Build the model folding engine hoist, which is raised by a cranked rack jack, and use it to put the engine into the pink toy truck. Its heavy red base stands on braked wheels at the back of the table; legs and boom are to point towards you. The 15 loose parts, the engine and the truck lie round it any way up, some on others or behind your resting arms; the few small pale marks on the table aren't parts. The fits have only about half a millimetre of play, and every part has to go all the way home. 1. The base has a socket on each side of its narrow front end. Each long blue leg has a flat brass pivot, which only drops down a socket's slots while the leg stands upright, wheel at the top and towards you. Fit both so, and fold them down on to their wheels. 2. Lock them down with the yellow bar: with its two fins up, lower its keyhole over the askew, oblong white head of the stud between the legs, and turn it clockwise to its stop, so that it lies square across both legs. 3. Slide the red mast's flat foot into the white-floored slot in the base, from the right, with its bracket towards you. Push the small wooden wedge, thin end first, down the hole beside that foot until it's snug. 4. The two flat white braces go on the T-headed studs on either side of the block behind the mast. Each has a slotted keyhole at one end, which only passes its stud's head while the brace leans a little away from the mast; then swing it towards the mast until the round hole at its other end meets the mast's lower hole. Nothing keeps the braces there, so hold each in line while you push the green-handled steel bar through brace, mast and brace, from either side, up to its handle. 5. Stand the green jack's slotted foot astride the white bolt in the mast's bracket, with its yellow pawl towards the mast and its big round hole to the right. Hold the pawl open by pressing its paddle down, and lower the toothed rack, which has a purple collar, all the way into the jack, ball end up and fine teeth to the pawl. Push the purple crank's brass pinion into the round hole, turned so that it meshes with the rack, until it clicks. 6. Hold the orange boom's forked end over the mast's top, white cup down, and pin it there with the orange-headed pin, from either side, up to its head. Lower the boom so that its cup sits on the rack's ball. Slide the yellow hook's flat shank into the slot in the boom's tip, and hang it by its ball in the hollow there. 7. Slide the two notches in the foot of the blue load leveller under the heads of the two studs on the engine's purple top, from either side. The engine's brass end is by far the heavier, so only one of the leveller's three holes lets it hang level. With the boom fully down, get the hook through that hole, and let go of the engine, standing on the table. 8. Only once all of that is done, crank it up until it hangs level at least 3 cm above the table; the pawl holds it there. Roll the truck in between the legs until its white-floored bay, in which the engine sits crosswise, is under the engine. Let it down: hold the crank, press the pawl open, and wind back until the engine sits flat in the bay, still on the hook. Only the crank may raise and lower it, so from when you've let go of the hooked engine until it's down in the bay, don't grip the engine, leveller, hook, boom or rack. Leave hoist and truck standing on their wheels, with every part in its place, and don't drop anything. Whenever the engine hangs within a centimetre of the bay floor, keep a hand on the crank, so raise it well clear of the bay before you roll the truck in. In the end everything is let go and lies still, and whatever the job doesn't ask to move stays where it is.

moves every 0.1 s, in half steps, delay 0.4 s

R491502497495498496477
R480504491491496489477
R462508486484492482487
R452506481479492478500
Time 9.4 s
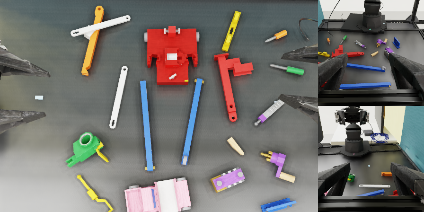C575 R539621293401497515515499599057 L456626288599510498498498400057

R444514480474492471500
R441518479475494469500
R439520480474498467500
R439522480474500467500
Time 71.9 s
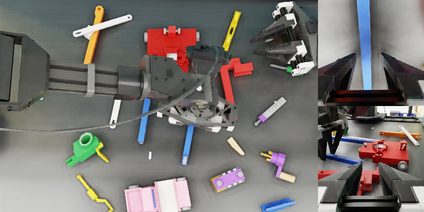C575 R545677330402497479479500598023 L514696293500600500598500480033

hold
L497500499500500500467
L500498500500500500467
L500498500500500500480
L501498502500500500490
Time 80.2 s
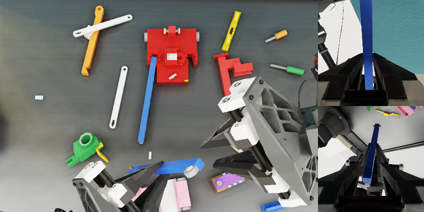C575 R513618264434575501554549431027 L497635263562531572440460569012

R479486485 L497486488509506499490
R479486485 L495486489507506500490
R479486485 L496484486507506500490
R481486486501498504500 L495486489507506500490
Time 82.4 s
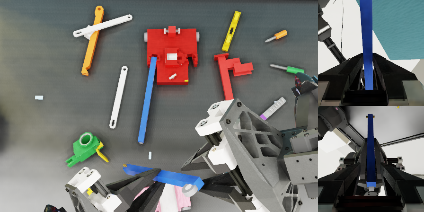C575 R506617258433574499554549432027 L496631260566525571446451568012

R486522507
R488520508
R489520509
R489520509
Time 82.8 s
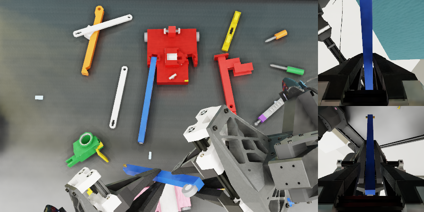C575 R503620257433574500555549433027 L496631260566525571446451568012

R492520510
R495518510
R498516511
R498516511
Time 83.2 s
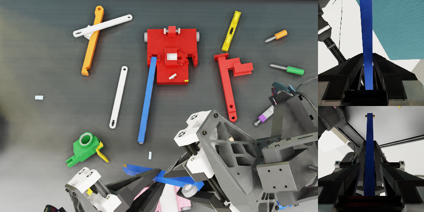C575 R501622256432574499555550433027 L496631260566525571446451568012

R500514512
R500512512
R502512511
R503510512
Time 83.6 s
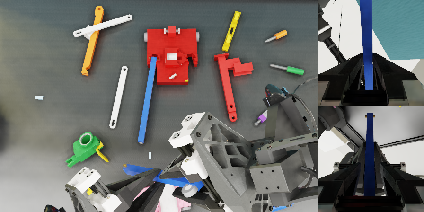C575 R500623256432573499555550433027 L496631260566525571446451568012

R501510509
R501504504
R502502503
hold
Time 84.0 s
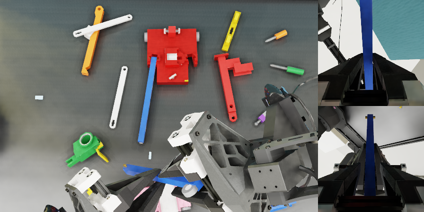C575 R500624257432574499555550432027 L496631260566525571446451568012

hold
hold
hold
R500498500500500500472
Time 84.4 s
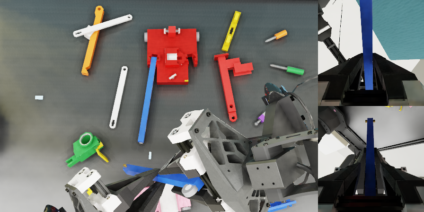C575 R500625258433574500554549432027 L496631260566525571446451568012

R500498500500500500472
R500498500500500500486
R501498497500500500489
R499498498500500500489
R501500497500500500489
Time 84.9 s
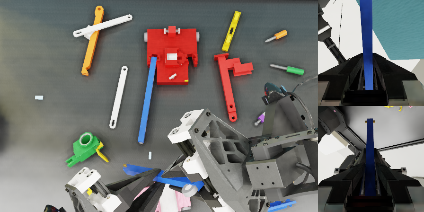C575 R500625258433574500554549432013 L496631260566525571446451568012

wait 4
L500500500499500498514
L500500500499500498513
L499500498498500501511
hold
hold
hold
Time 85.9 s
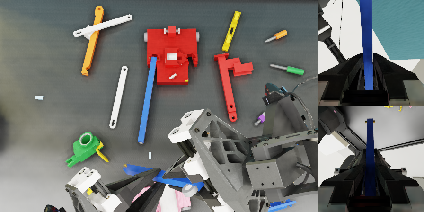C575 R500625258433574500554549432011 L497631260566525570446451568017

hold
hold
hold
R495504515505498497490 L488494486
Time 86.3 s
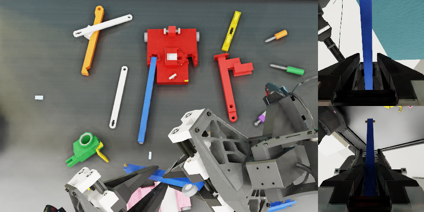C575 R500625258433574501554549431011 L496631260566526570446451569023

R493512529511496491490 L474488471
R489520553517494482490 L465494472497502502500
R485528572520492475490 L465500480494502506500
R487530575519490474490 L484520520492502513500
R491528570515490476490 L501538552489500517500
R493526562514488477490 L515548574488500518500
R495520539506494484490 L513534563493498512500
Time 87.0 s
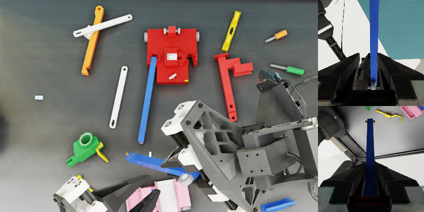C575 R499627263438578504560550438011 L493630256567527569447452570023

R497520540505492482490 L507536562490500511500
R499520546506488480490 L504544562489502512500
R499524558508486476490 L506552575485500514500
R502524565506486477490 L501556583484500515500
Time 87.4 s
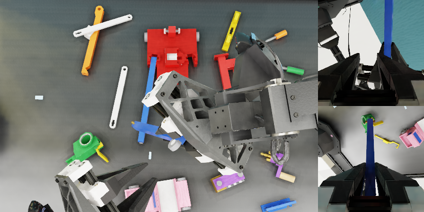C575 R498632276449586509570547447011 L493634262565537566451454574023

R506524563504484476490 L495556584483500514500
R507524562501484476490 L490556580482500512500
R511522560499482477490 L485558576479500511500
R511522557497480478490 L481556577478498510500
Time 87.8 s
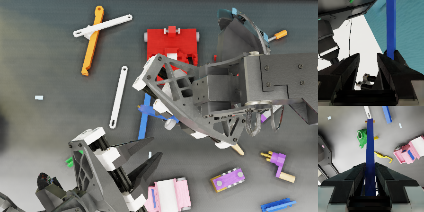C575 R498635284460591510580541455011 L494640273564546562455457578023

R512520559497480478490 L478556576477498508500
R513520556494480480490 L472558574476498506500
R516516557492480481490 L465558575472498504500
R517516556491480482490 L462556570471496502500
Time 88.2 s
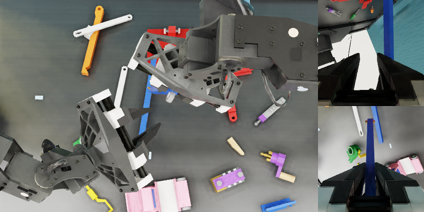C575 R499640295472596508589529466011 L493647286561557555458465583023

R522516560488476482490 L458552568470494498500
R524518563484474482490 L452552565469494496500
R520512549486480485490 L461544550475496498500
R524512551482480488490 L463538538479496497500
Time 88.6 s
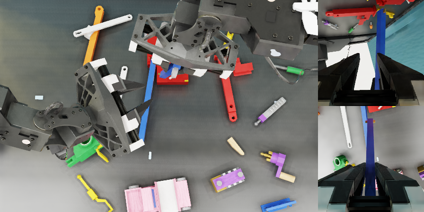C575 R502643306484599503596517478011 L489654298560565546458477588023

R526512550482474490490 L466534529482496498500
R520510542483480492490 L473532520484496498500
R521506539485484495490 L481526515491496501500
R520504530486484497490 L487524506495496503500
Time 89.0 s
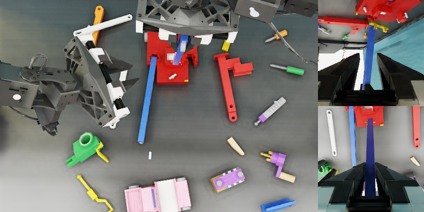C575 R506647316495600495600505492011 L483659308562569536456493589023

R516504525486486497490 L491522501496496505500
R513502523487488499490 L492522503496496505500
R509500518490492499490 L491522501496498505500
R507504510493496500490 L491520501496498505500
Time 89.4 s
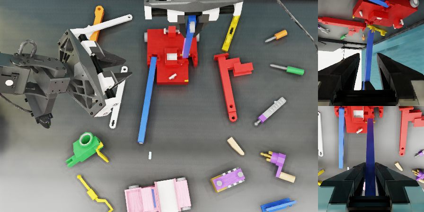C575 R510649324501599486600500505011 L480661311564569533455500589023

R506506506493496500490 L492520503496498505500
R505508504496496501490 L497514502
R506510506496496501490 L497510502
R506512506494496499490 L500506500
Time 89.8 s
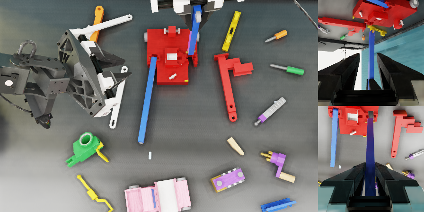C575 R512650328504598480599498512011 L480661311564570532455500589023

R506512501494496499490 L498504501
R506508498
R504504495
R504504495
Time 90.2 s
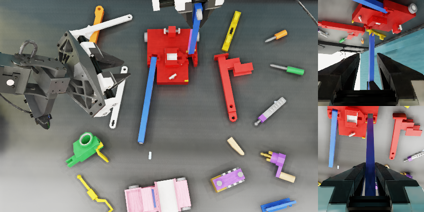C575 R513652330504598479599499515011 L479663311563571532454501589023

R504502495
R504502495
R504502495
R502502496
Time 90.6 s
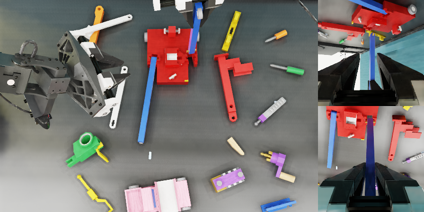C575 R513653330505598478599499516011 L479663311563571532454500589023

hold
hold
hold
hold
R498504497
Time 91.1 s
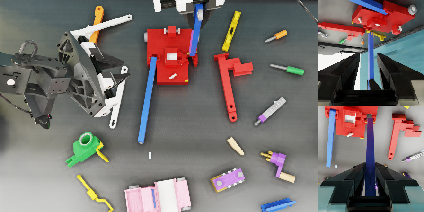C575 R513653330505597477599499516011 L479663311563571532454500589023

R494508494498500501490
R495506496
R496504498
R497504499
hold
R499504498
R500504500
hold
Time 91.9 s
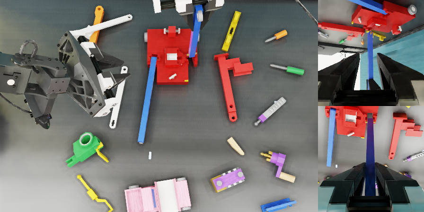C575 R513654329505597476599499516011 L479663311563571532454500589023

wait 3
R499500498
R499502498
R500504500
R501506497
R502506499
R499504498
R500504500
R499504498
R501504497
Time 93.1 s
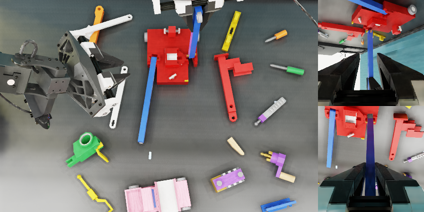C575 R513655329505597476599499516011 L479663311563571532454500589023

hold
R499502498
R500504500
R500504500
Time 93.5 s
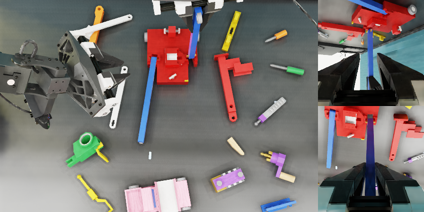C575 R513655329504597476599499516011 L479663311563571532454500589023

hold
hold
R502502499
hold
R500504500
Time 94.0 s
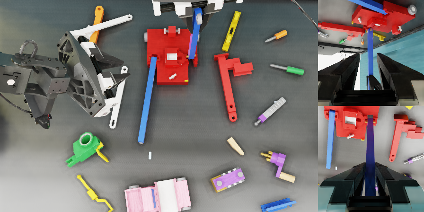C575 R513656329504597476599499516011 L479663311563571532454500589023

hold
hold
R502502499
R500504500
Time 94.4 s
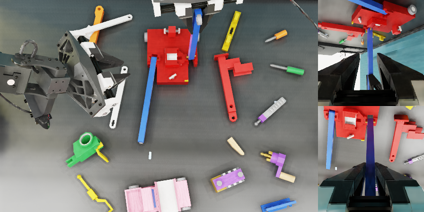C575 R513656329504597476599499516011 L479663311563571532454500589023

R500504500
R500506500
R500508500
R500506500
R500506500
hold
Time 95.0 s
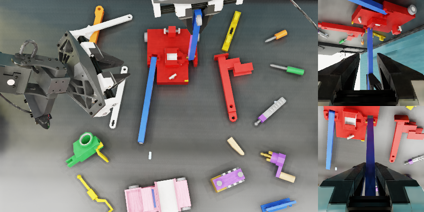C575 R513657329504597476599500516011 L479663311563571532454500589023

hold
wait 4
R499504498
R500508500
R500510500
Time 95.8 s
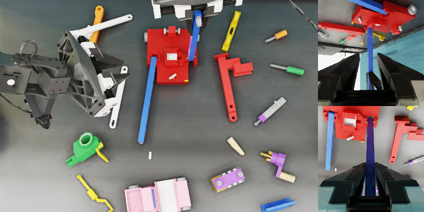C575 R513658329504597476599499516011 L479663311563571532454500589023

R500512500
R500506500
hold
hold
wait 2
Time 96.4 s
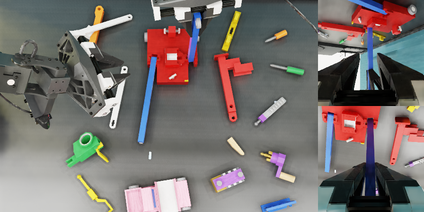C575 R513660329505597476599499516011 L479663311563571532454500589023

R500500493507500503506
R501498487512500504500
R504498476522500505500
R503500467529498505500
R504504459538498506500
R507506455540498507500
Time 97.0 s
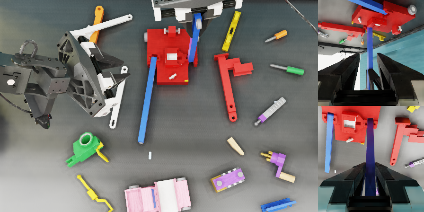C575 R513660329504597477599500516012 L479663311563571532454500589023

R507510452542498506500
R507514452542498506500
R507518455540498507500
R507520452540496507500
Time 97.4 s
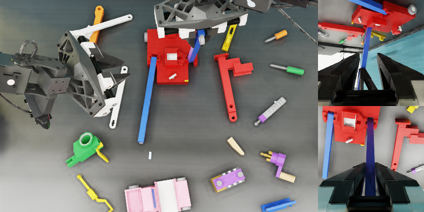C575 R514660323501600495599500516012 L479663311563571532454500589023

R509522458540498507500
R506524458539496505500
R505526461538496506500
R506528465535496506500
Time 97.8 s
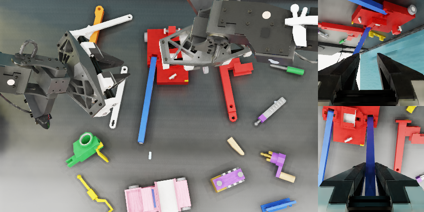C575 R515663315497598520599500516012 L479663311563571532454500589023

R505532468535496506500
R505534468535496506500
R505542468533496503500
R504544469532496501500
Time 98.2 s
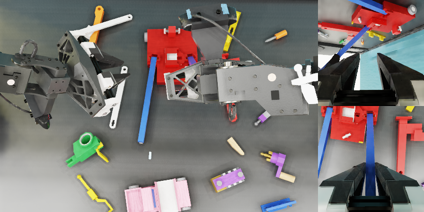C575 R517668308494591541599500515012 L479663311563571532454500589023

R504546473530496502500
R504548476530496502500
R504546481526496500500
R502542484522496500500
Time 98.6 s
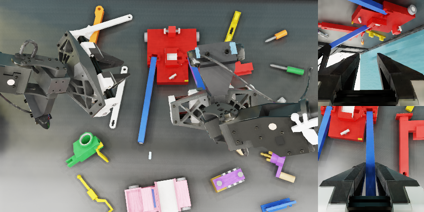C575 R518674303490581558599501515012 L479663311563571532454500589023

R501530487514496500500
R502526492512498500500
R503522493510498501500
R503522493510498501500
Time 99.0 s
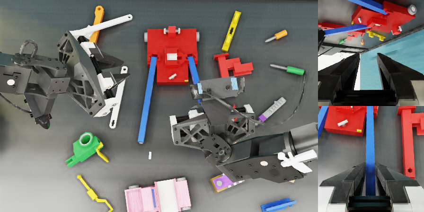C575 R518682300488571570599501516012 L479663311563571532454500589023

R501512494507498500500
R501512494506498498500
R501514494506498498500
R502514496
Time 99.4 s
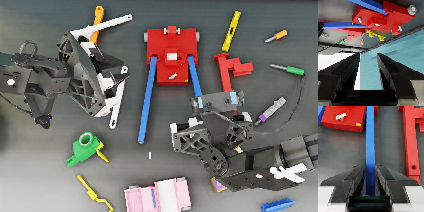C575 R518687299487566574599501516012 L479663311563571532454500589023

R501512494
R501512494
R501510494
R501506494
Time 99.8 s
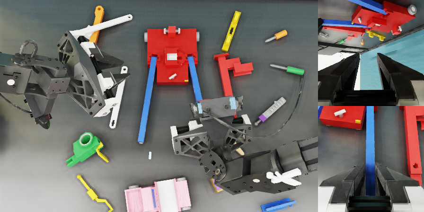C575 R518689299487565575599500516012 L479663311562571532454500589023

R501502494
R499502496
R501502494
R501502494
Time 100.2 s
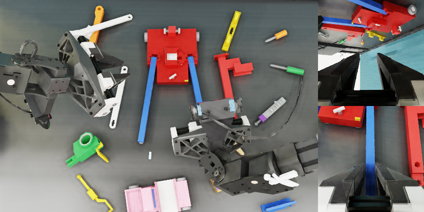C575 R518690299488564576599500516012 L479663311562571532454500589023

R499500496
R501500494
R501502497
hold
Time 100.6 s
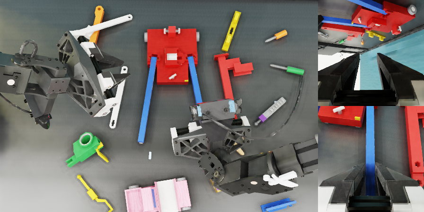C575 R518691299487564576599500516012 L479663311562571532454500589023

R501502497
R499500496
R499500496
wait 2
R501498497501500502514
R499500498501500502511
R499500503500500500506
R502498518
R502498518
R502498513
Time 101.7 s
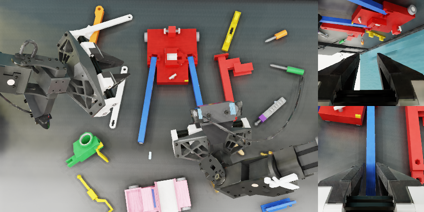C575 R518691297486563576598500518019 L479663311562571532454500589023

R500498512
R499498506
hold
hold
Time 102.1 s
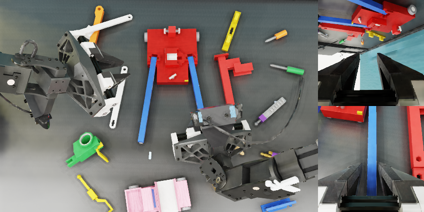C575 R518691297486564576598500518022 L479663311562571532454500589023

hold
R503486486500502500506
R506474472500502500506
R506458472494508502500
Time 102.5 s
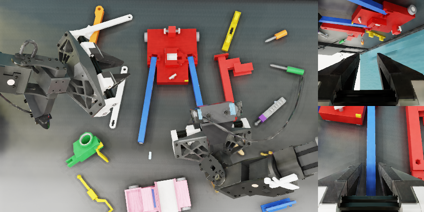C575 R518691298487563576598500517022 L479663311562571532454500589023

R502452475487512499500
R499456506478520500500
R496464534471526500500
R494468561466530503500
R494470568463530505500
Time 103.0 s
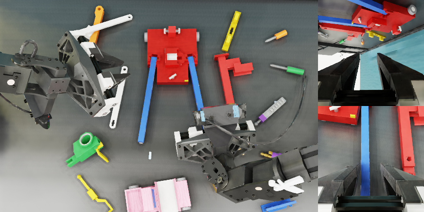C575 R521687296491564576599497514028 L479663311562571532454500589023

R495472570462530508500
R497474569463528510500
R503482570463526510500
R505486571462526511500
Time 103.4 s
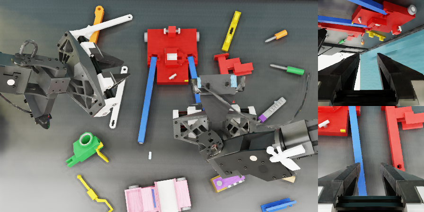C575 R522683303504576565600494501028 L479663311562571532454500589023

R510490570463524512500
R513492571462524515500
R514494569464522519500
R512494566468520521500
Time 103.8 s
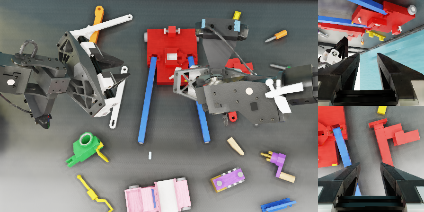C575 R525681316513588546599492487028 L479663311562571532454500589023

R502490547478516517500
R499490539483514518500
R497492533485510517500
R497492533488508518500
